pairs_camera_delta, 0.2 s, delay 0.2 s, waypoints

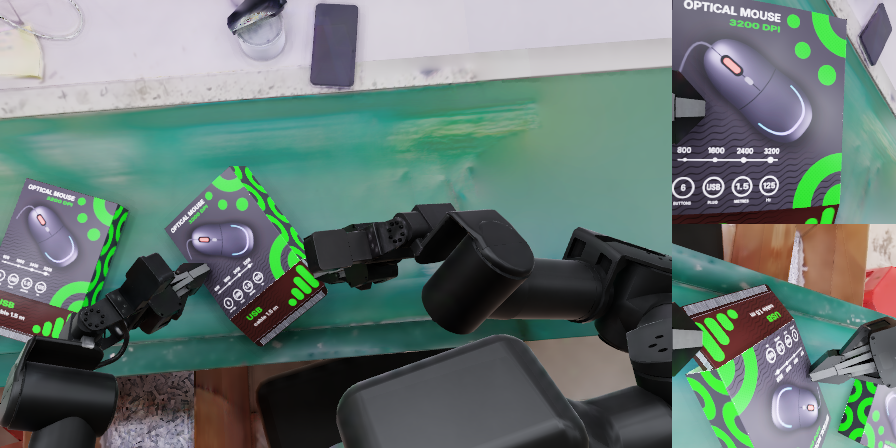R -14 68 943, -58 29 76, -23 -95 19, 0. L -214 77 1010, 55 -32 77, 63 76 -13, 0. Camera 1080, 0 -18 -98

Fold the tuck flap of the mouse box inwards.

R: position x=-12 y=+39 z=+6 rotation rx=-9.1 ry=-3.8 rz=+12.8 | L: position x=-2 y=+5 z=+7 rotation rx=-1.6 ry=-0.7 rz=-0.2
